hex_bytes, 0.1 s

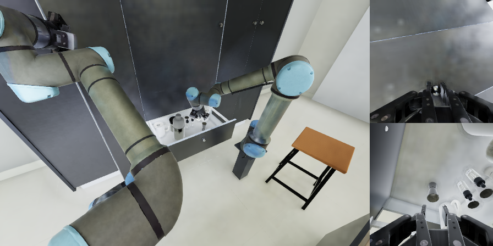R 135 668 889, 29 87 40, -81 0 59, 35. L -418 102 606, -15 26 95, -22 93 -29, 21. Camera 821, 0 63 78, 100 0 0

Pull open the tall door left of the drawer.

8008008008008008009A783D7FE7CF80C80C7EDFF9
